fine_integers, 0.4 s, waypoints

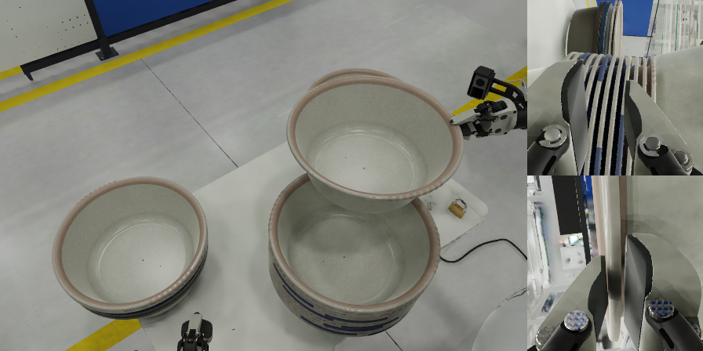R 443 -257 422, 50 86 -13, -8 -11 -99, 9. L 453 378 229, 82 -56 -13, 10 -8 99, 20. Camera 145 430 1043, 51 -35 -78, -56 -83 0
44257,-25673,42233,-16558,4583,-3807,928,45312,37838,22851,15556,8143,7212,1952

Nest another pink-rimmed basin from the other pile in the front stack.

40167,-17086,42784,-16907,1323,-1179,0,52436,41921,18318,13827,11966,10384,1986
